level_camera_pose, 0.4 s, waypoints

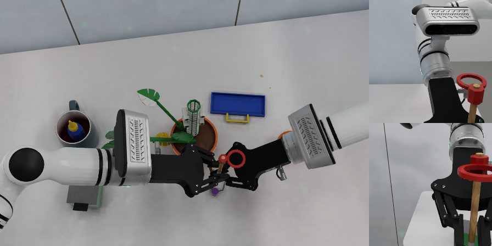R 58 836 211, -88 40 -24, -27 -1 96, 5. L 63 792 211, 91 41 8, 9 0 -100, 16. Camera 1030, 0 94 35, 100 0 0
R514709303412540476473499596005 L516698303591541508509500400016

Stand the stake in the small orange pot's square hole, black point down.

R516710304410540481479499598000 L505696303589543512513500401023
